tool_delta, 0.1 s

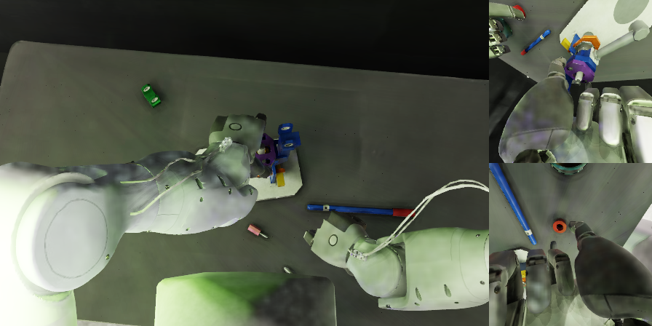R 176 1005 128, 20 97 16, 64 -1 -77, 44, tips -54 -63 201, -52 -117 200, -29 -73 101, -9 -77 96, 10 -85 87. L 27 901 291, 17 98 5, -15 -2 99, 70, tips -55 56 199, -54 139 198, -23 80 98, -2 81 92, 15 86 84. Camera 1053, 0 96 28, 100 0 0

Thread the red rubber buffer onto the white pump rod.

R498500515500499501502t500499500i500500500m500500500r500500500 L502501481500500500502t500500500i500500500m500500500
